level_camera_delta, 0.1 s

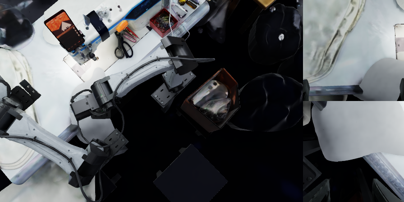R -200 918 140, -28 96 3, -4 -4 100, 47. L -430 767 140, -32 88 34, 73 0 68, 98. Camera 1075, 0 98 18, 100 0 0

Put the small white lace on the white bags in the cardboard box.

R478523481506493500499
